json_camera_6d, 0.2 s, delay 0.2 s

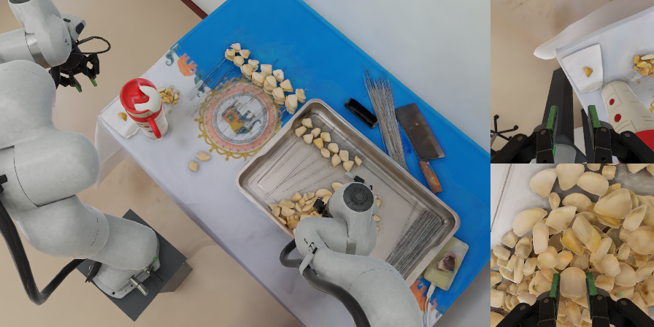R 255 166 1312, 0 26 97, 85 51 -14, 34. L -460 -230 1271, 7 41 91, 92 -38 10, 41. Camera 1363, 0 -26 -97
{"right": {"position": [0.255, 0.166, 1.312], "rotation": [0.526, -0.821, 0.221, 0.851, 0.507, -0.140], "gripper": 0.034}, "left": {"position": [-0.460, -0.230, 1.271], "rotation": [-0.384, -0.828, 0.408, 0.921, -0.377, 0.103], "gripper": 0.041}}

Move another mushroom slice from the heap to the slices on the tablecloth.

{"right": {"position": [0.256, 0.164, 1.314], "rotation": [0.526, -0.821, 0.221, 0.850, 0.509, -0.132], "gripper": 0.039}, "left": {"position": [-0.460, -0.230, 1.271], "rotation": [-0.384, -0.828, 0.408, 0.921, -0.377, 0.103], "gripper": 0.041}}
